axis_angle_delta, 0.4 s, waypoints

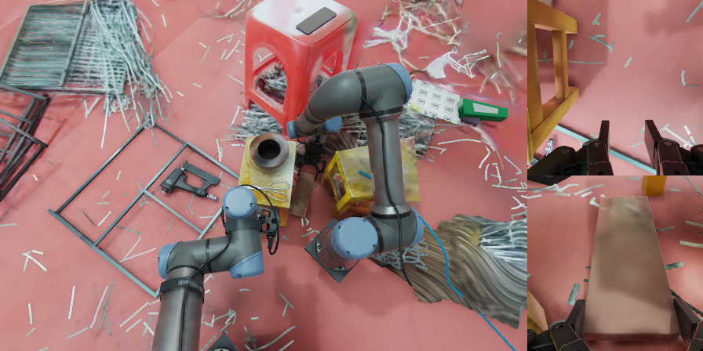R 297 -478 12, -42 71 -57, 86 51 0, 76. L 244 -71 319, -1 0 -100, -64 77 0, 32. Camera 73 19 1208, 29 -27 -92, -69 -72 0

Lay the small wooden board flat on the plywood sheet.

right position: 0.2 -0.3 1.9; rotation: -0.05 -0.83 0.56 0.1; gripper: 3.6
left position: 0.0 0.0 0.0; rotation: 0.65 0.73 -0.21 0.1; gripper: 3.2
